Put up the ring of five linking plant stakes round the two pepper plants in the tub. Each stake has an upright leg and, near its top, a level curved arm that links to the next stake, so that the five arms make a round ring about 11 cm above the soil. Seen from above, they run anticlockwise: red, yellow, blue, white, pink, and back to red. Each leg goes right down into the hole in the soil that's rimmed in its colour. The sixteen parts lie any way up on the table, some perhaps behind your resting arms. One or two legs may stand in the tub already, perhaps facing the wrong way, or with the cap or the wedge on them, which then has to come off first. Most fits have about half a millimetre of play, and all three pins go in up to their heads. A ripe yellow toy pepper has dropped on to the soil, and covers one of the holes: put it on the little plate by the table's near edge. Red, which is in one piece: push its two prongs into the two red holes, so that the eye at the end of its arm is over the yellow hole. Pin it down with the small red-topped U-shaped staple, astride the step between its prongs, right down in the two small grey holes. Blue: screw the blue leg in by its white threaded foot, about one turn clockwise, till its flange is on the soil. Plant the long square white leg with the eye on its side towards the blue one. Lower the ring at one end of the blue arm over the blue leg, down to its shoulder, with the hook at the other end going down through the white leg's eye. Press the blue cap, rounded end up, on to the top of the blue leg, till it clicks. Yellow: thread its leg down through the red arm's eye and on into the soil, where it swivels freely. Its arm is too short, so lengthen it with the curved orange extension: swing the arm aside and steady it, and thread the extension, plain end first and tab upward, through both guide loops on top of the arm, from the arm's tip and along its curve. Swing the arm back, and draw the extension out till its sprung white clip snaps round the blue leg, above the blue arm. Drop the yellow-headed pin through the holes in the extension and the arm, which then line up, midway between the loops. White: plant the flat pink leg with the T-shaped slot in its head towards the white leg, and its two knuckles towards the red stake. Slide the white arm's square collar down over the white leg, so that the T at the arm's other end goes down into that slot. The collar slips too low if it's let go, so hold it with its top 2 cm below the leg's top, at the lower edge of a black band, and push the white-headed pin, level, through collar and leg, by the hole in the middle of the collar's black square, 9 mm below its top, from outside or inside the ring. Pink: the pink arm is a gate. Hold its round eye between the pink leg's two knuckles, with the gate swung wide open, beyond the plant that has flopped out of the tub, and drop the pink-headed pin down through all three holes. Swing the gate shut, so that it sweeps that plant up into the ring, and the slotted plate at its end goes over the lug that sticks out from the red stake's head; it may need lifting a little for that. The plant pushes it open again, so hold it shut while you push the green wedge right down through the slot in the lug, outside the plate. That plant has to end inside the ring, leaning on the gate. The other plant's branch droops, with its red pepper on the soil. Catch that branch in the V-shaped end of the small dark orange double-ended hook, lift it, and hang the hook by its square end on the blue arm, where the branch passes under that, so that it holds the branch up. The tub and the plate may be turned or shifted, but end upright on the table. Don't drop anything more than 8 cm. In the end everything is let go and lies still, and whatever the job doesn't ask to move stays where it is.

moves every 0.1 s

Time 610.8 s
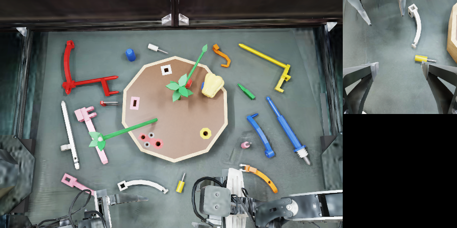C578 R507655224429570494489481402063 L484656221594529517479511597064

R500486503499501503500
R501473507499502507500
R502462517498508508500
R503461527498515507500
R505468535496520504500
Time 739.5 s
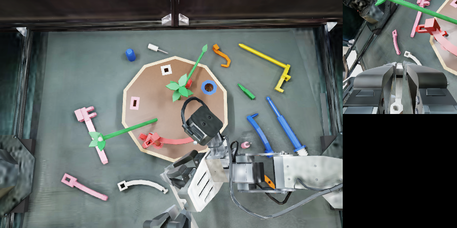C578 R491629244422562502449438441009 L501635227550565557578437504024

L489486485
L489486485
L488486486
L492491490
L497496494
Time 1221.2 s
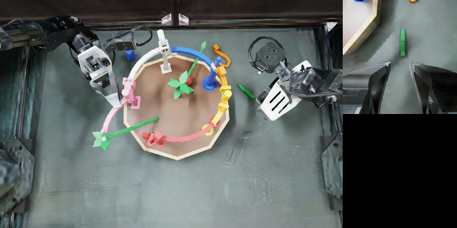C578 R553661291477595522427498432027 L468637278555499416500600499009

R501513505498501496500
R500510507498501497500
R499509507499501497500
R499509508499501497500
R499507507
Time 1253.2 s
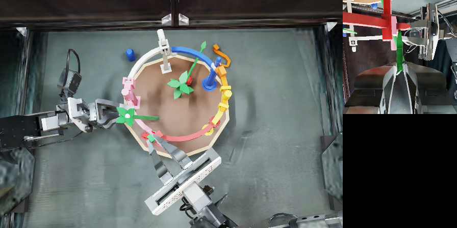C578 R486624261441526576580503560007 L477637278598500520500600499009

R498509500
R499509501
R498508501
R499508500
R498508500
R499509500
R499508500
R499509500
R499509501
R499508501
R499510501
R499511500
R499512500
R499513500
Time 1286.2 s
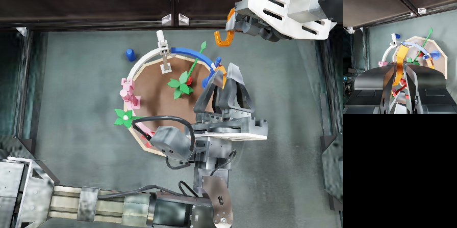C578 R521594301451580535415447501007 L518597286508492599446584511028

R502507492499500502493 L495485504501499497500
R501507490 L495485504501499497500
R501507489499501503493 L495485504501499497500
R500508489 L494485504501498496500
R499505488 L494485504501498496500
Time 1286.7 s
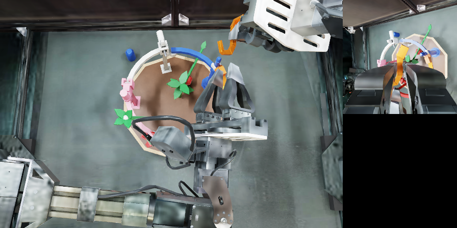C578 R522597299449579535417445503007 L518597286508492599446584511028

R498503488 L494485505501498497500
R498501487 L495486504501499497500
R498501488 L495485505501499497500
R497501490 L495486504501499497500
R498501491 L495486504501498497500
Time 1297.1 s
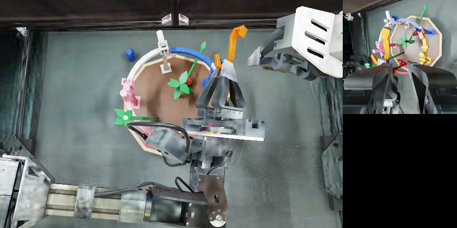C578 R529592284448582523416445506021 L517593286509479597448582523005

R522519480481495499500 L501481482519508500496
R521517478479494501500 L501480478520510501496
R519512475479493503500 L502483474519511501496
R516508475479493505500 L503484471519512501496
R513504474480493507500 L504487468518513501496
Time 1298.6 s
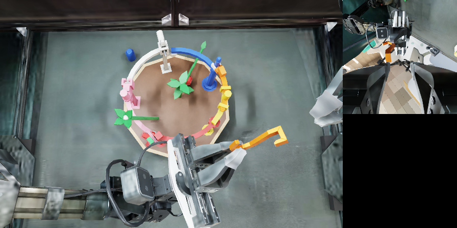C578 R543581260421544458445419519029 L521589252558429540480536591005

R505481495493497516500 L497500487502505501496
R504488497495498511500 L498499494
R497497496496499505500 L498499496
R492504495496500502500 L498498495
R489506494496500501500 L499499496
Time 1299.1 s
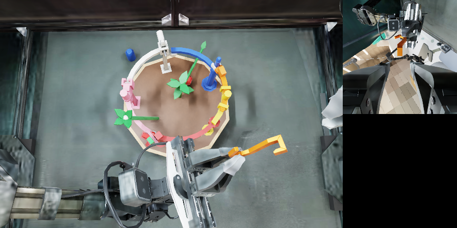C578 R542577259417534455454414520029 L521589251559429538482534592005

R492505494497499501500 L499499496
R494505495497499501500 L499499496
R494506496497500500500 L499499495
R493506496497500500500 L499499496
R492506495497500500500 L499499496
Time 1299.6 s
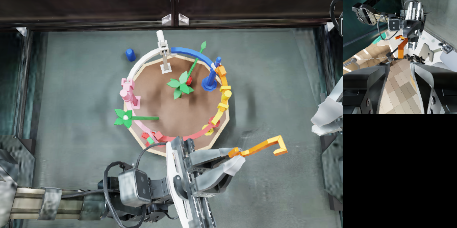C578 R539578257417533455454413520029 L521589251559429538482534592005

R493506496497500500500 L499499496
R496506497496500500500 L499498498
R499505498497500500500
R499504499497500500500
R499504499497500500500
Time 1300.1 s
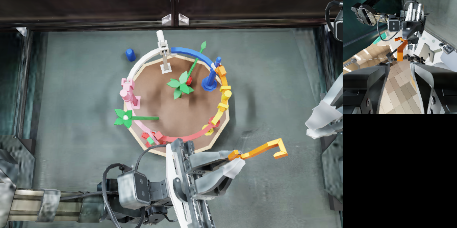C578 R538578256417533455454413521029 L520588250559429538483534592005

R500503499497499500500
R500504499496499500500
R500504499497500500500
R499504499497500500500
R499503499
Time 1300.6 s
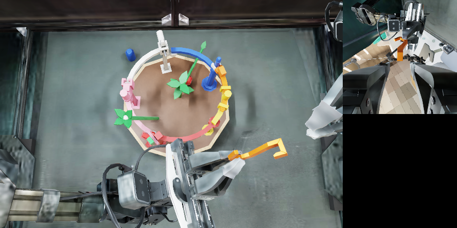C578 R538578256417533455454413521029 L520588250559429538483535592005

R500504499497499500500
R500504499497499500500
R499504500497500500500
R499504500497500500500
R499504500497500500500
R500504499497499500500
R499504500497500500500
R500504499497499500500
R499504500497500500500
R499504500497500500500
R499504500497500500500
R500504499497499500500
R500504499497499500500
R500504499497499500500
R499504499497499500500
R499504500497500500500
R497504499498500499500
R494503498
R492503497499499498500
R491502497500499498500
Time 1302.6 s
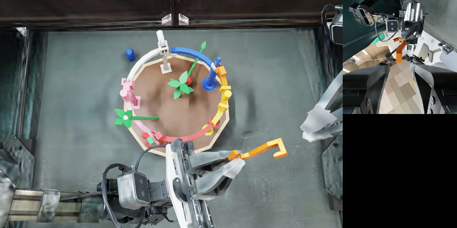C578 R537579255418535455453414520029 L520588250559429538483535592005

R490501499500500498500
R490500499500500498500
R491501499
R491502498
R491503498
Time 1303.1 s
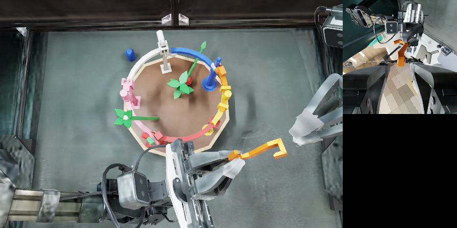C578 R534579254418538456451415518029 L520588250559429538483535592005

R491503498
R492503498
R492503497
R492504496
R492505496
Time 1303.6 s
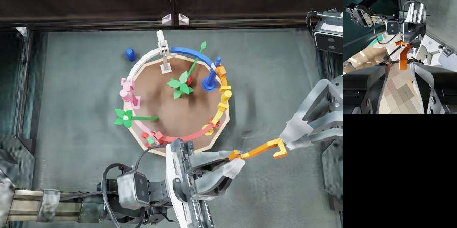C578 R531580253418537456451415518029 L520588250559429538483535592005

R494505498
R497505499
R498505501
R498505501
R499505501
R499504501
R499504500
R499504500
R499504501
R499504500
R499504501
R499504500
R499504500
R499504500
R499504500
R499504500
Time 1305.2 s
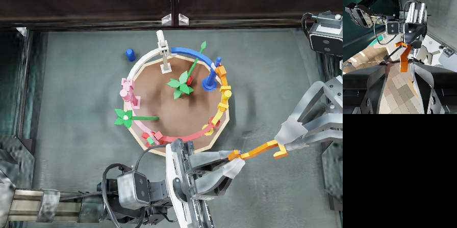C578 R530580252418537456451415518029 L520588250559429538483535592005

R499504500
R500503499
R500503499
R500503500
R500503500
R500502499
R500503499
R500502499
R500502499
R500502500
R500502499
R499503499
R499504499
R498503499
R498505499
R498504499
R499503499
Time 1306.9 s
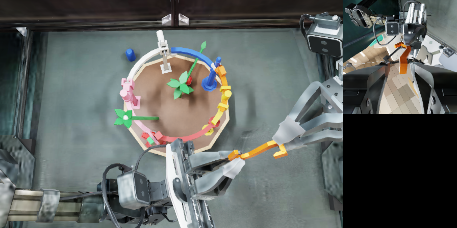C578 R529581253418537456451415519029 L520588250559429538483535592005

R499503499
R500503499
R500503499
R500503499
R499503499
R499502499
R500502499
hold
R500502500
R500502499
hold
hold
R500502499
R500502500
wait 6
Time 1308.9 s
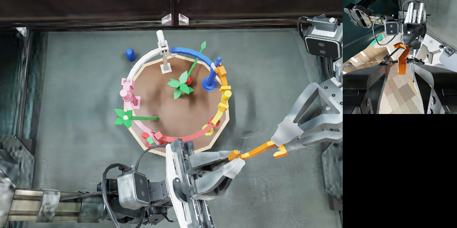C578 R529581252418537455451415520029 L520588250559429538483535592005

R500501500500500500470
R500500500500500500470
R500500500500500500484
R500499500500500500490
R500499500501500500490
R500500500500500500490
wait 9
L500501501500500500517
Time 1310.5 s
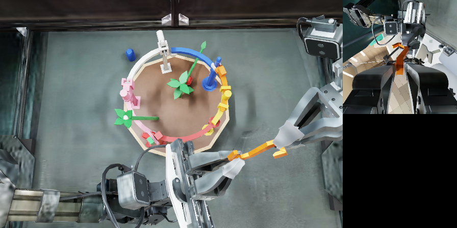C578 R529582252419537455451415520010 L520588250559429538483535592006

L500501501500500500517
L500501500500500500513
hold
hold
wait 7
L494508496
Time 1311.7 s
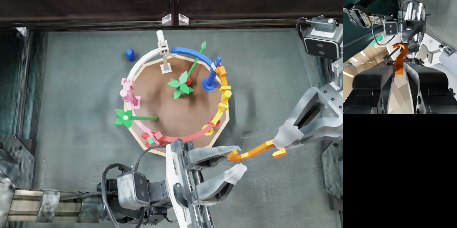C578 R529582252419537455451415520010 L520588250559429538483535592020

L488515493
L484520490
L484522487
R503507511502501496490 L490516491
R507515523503503492490 L496509496
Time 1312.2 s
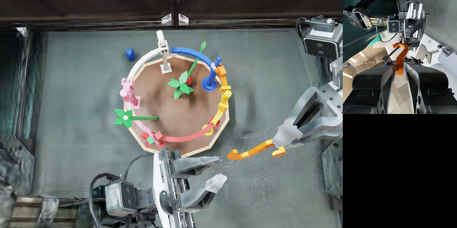C578 R530583254420539455449416519010 L514594246559428538483534592020

R510520534504504488490 L499505499
R513519539504504487490 L500504500
R513518536504504487490 L500504500
R514517536503504487490 L500503500
R515516536502504486490 L501503500
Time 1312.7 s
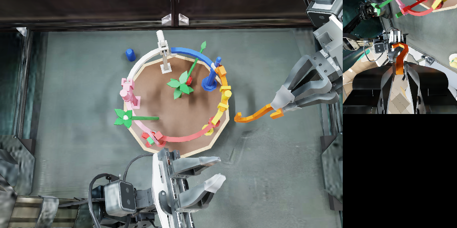C578 R534593268427556462434427519010 L514595246559428538483534592020

R515516536502504486490 L501503499
R514515537502503484490 L492495498500500505500
R514514538501503483490 L483487496501500509500
R512511532501503485490 L481481496501500508500
R510509530501503486490 L476478501501499510500
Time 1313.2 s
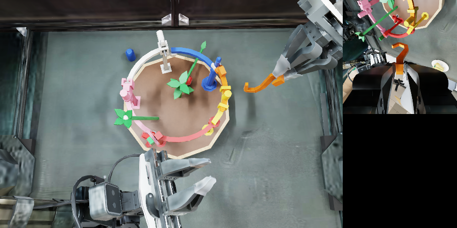C578 R539600283440572465420443522010 L510592246565434537480532593020

R508508530501503485490 L471478507501498513500
R508508531501504486490 L468478510501497513500
R505507530501504486490 L468482514502496513500
R503507530502505486490 L469487518502495514500
R502506529502504486490 L468488522502495514500
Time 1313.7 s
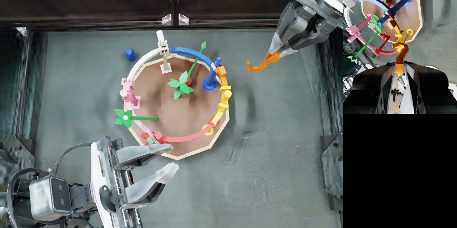C578 R541605295454583467412461526010 L496583251575446539470525592020

R501502519502503490490 L479494516501497510500
R498502518502503490490 L480497521501495509500
R495503521503504489490 L478499526502494510500
R494506524503504487490 L474497532502493511500
R496502517503503491490 L482500524501494508500
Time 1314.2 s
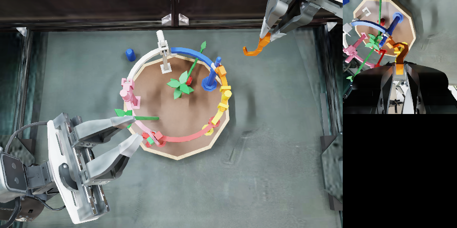C578 R539608304467590470408476531010 L485579260578456544460519590020

R494503517504503491490 L483502525501494508500
R491504520505505489490 L481503527502493509500
R488507523505506487490 L477502534502491510500
R491503515504504491490 L485503526501494508500
R489506514505504492490 L486505525501494508500
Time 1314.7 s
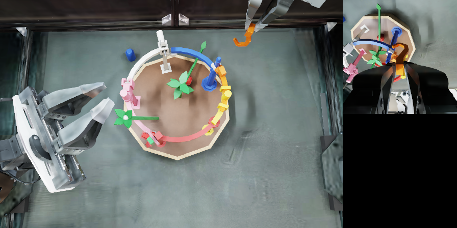C578 R534613311479594475407489536010 L476578271578463550451513586020

R485510516507506490490 L483506529502492509500
R481514519507507489490 L479505536502490509500
R485507512506505493490 L486505526501493507500
R486510508505504495490 L487508526500492508526
R485515507506504495490 L485509529501491510526
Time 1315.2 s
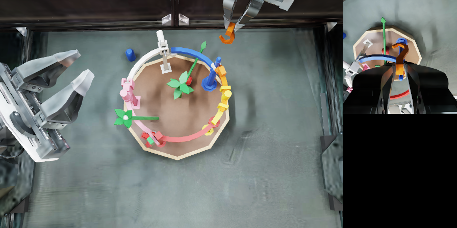C578 R526621316489597480409498542010 L468578282576469558441506580037

R481523507506504495490 L480509536501489511515
R485512504505503497490 L487508527500492508500
R489511500504502499490 L488510526500493509500
R492513498503502501490 L487512529500492512500
R493519497 L483514536500490513500
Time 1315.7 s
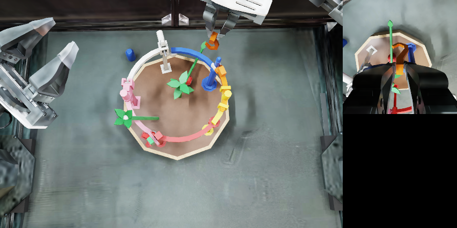C578 R520631316491598484410499544010 L459580294571478567431496572046

R496512497 L482515537499490514500
R499503498 L483517537498491516500
R503497500 L487515531498492514500
R503495500 L488515531498493515500
R503495500 L489520532496495517500
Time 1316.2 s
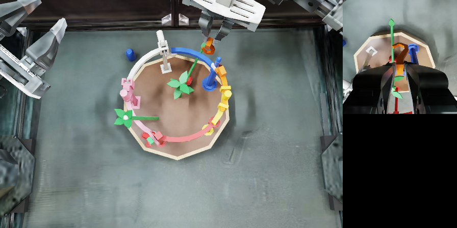C578 R518634316490598484410499544010 L451587307566495575426480564046

R503495500 L491517528496496514500
R503495501 L492521527495497514500
R503494501 L495527527494499516500
R502494500 L496522523494499513500
R503494500 L497526521493500513500
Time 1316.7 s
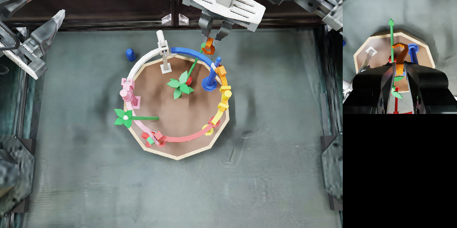C578 R518634315491598484410499544010 L447596317563514577430468564046

R503494501 L500531520491503515500
R503495501 L501526517492502511500
R503494501 L501529516491503511500
R502495500 L505534514489505512500
R503494501 L504529512490505511500
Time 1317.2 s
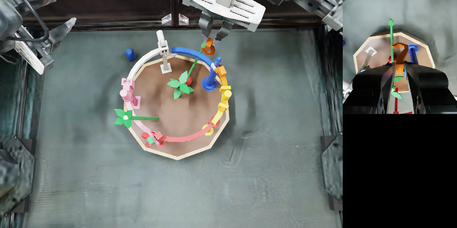C578 R518634315491598484410499544010 L447610322564534569441465572046

R503494501 L504531511491506512500
R503495501 L507535509491508513500
R502494500 L507531508491507509500
R502494500 L508532507490507507500
R503494501 L509536507488509507500
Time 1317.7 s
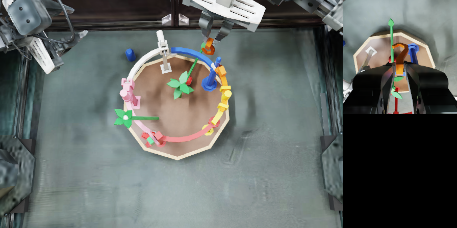C578 R518634315491598484410499544010 L449624323564553555457466583046

R503494501 L508531507489507506500
R503494501 L508532507488508505500
R503494501 L511535506488510505500
R502494500 L509530506489508504500
R503494501 L510531506489509502500
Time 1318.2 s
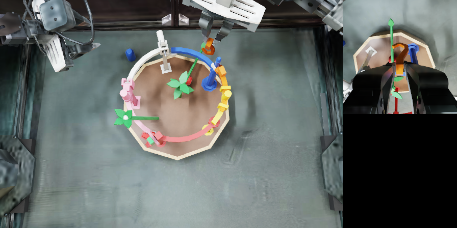C578 R518634315491598484410499544010 L453639324566567536472477593046

R503494501 L511535506488510502500
R502494500 L509530506489508501500
R502494500 L510529506489508500500
R502494500 L512528505489509499500
R502494501 L511528505489508499500
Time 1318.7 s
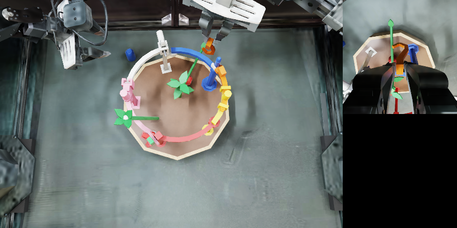C578 R518634316491598484410499544010 L456653325567573514488492599046

R502494500 L508517505493505499500
R502494500 L507514504495503499500
R502493500 L508512504497502499500
R502494501 L508512504497501500500
R502494500 L508510504
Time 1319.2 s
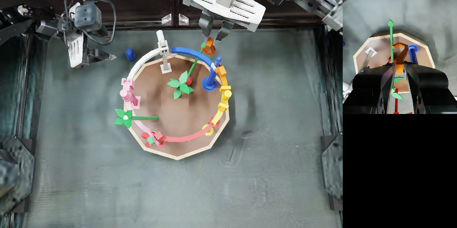C578 R518635316491598484410499544010 L458660326567574507492498600046

R502494500 L509507503498500499500
R502494500 L509507502498501499500
R501493500 L509506502498501499500
R501493501 L509505501
R501493501 L508505500498501500500
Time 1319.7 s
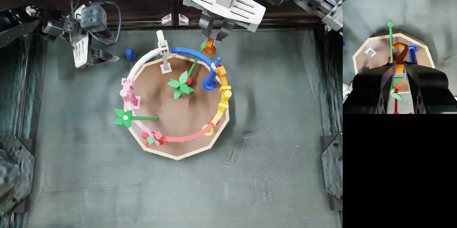C578 R519635316491598484410499544010 L460664326566575504493500600046

R502493500 L507502501
R501493501 L506500501
R501493501 L505498501
R501493501 L505499501
R501493500 L505499500
R501493500 L505498501
R501493500 L505498500
R501494500 L504499500
R501493500 L504499500
R501494501 L504499500
R501494500 L504498500
R501494501 L504498500
R501494500 L504498501
R500494500 L504498501
R501494500 L504499500
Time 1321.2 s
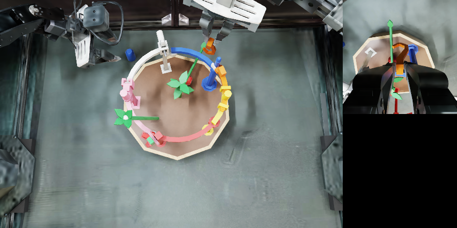C578 R519635316491598484410499544010 L461664326566575504494501600046

R501494500 L504499501
R501494500 L504499500
R501495500 L503499501
R501494501 L504499500
R501495500 L503499501
R501496500 L504499500
R500496501 L504498501
R500496501 L503499501
R500496501 L504499500
R500497501 L503499500
R500500500 L503499501
R500503500 L504499500
R501505499 L504499500
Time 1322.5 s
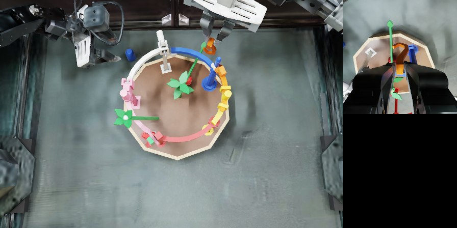C578 R519635316491598485411499545010 L461664326566575504494501600046

R501505499 L503499501
R501506499 L503498501
R501506499 L503499501
R501506499 L503499501
R501507498 L503499501
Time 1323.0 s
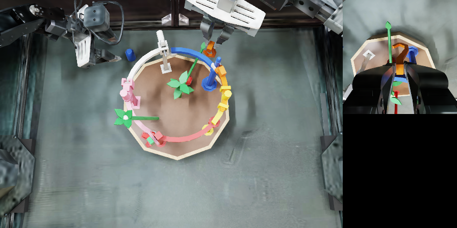C578 R519638315491598485411499546010 L461664326566575504494501600046

R501507499 L502498501
R501506499
R501507500
R500507499
R500505499
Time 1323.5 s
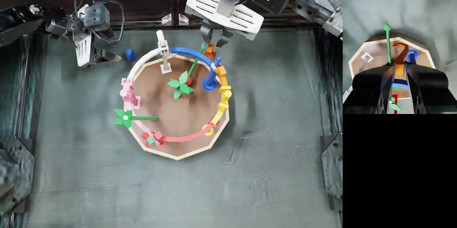C578 R519641315491598485411499546010 L461664327567575503494501600046

R500506499
R500507499
R499508498
R499507499
R499507499
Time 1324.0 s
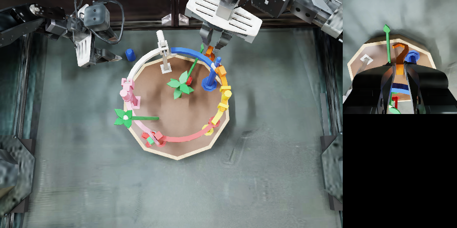C578 R519643315490598485411498546010 L461664326567574503494501600046

R500510499
R500511498
R499509498
R499508498
R499508499
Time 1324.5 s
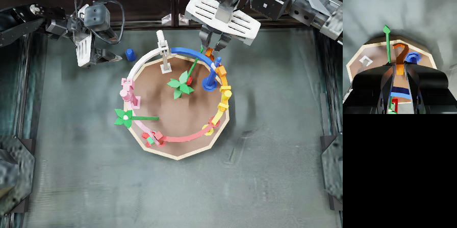C578 R519645315490598486411498546010 L461664326567574503494501600046

R499507499
R500506499
R500507499
R500507499
R500506499
R501506499
R500505499
R500505499
R500505500
R500505499
R500505500
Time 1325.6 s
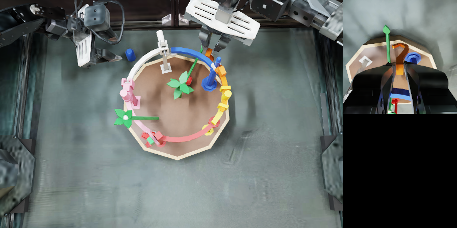C578 R519646315490598486411498545010 L461664326567574503494501600046

R500505499
R500503500
R499502500
R500502500
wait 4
R498501501
R497501502
R494500502
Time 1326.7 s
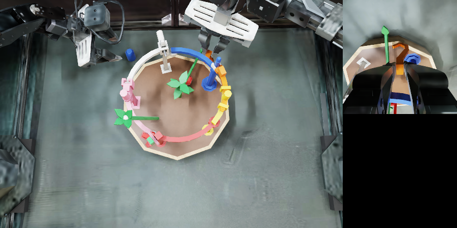C578 R519648315491598484411499545010 L461664326567574503494501600046

R492497504
R491495505
R491495505
R491495506
R491495505
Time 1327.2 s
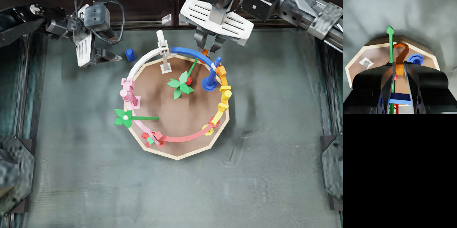C578 R517648316492598484410499544010 L461664326567574503494501600046

R491494506
R491494506
R491495505
R492495505
R493495503
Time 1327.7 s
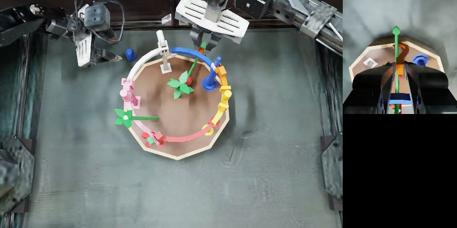C578 R515648317492598484410500544010 L461664326567574503494501600046

R494494503
R496494503
R496494503
R497494503
R497494503
R497495503
R496494502
R497494503
R497495503
R497495503
R497495503
R497494503
R497495503
R497495503
R497495503
R497494502
R497494503
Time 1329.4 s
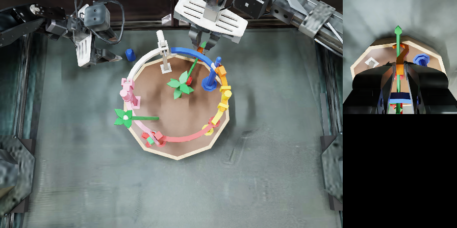C578 R514648317491598484410499544010 L461664326567574503494501600046

R497495502
R498496502
R498496502
R498496502
R498496502
R499498502
R498497502
R499497502
R499498501
R499498501
R499498501
R499495500
R499492501
R499491501
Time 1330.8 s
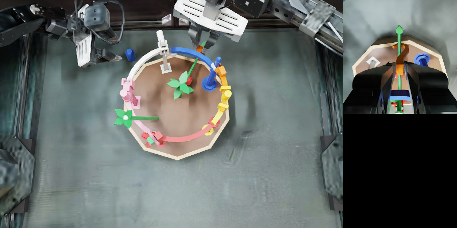C578 R514647317491598485411499545010 L461664326567574503494501600046

R499489501
R500489501
R499490500
R499489501
R499487501
